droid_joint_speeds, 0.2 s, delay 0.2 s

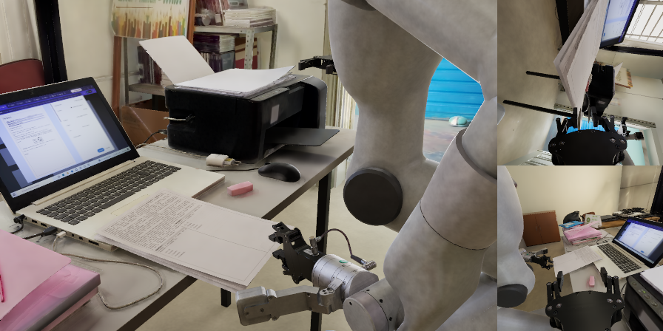R joints -68 77 29 -107 68 -34 66, 247 -205 263, 16 99 -7, 99 -16 -1, 70. L joints 61 30 12 -91 -98 10 -53, 115 191 24, 86 -48 -19, 24 4 97, 25. Camera -229 812 443, 51 -78 -36, -84 -55 0

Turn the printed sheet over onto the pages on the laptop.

[0.00, 0.00, 0.00, 0.00, 0.00, 0.00, 0.00, 0.00, 0.21, 0.01, -0.01, -0.01, 0.04, -0.07, -0.20, 0.00]
